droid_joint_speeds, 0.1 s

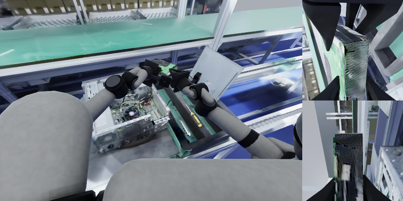R joints -6 37 -33 -125 117 -16 6, 582 -35 353, 90 44 2, 1 2 -100, 26. L joints -12 43 -23 -133 -49 3 -43, 567 24 357, 69 -57 -45, -35 28 -89, 29. Torso joints 704. Base. Camera 63 62 693, 69 0 -72, 0 -100 0

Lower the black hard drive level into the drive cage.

[0.00, 0.01, 0.00, 0.00, -0.02, 0.00, 0.00, 1.00, -0.06, 0.06, -0.06, 0.03, 0.02, 0.02, 0.08, 1.00, 0.000, 0.000, 0.000, 0.00]
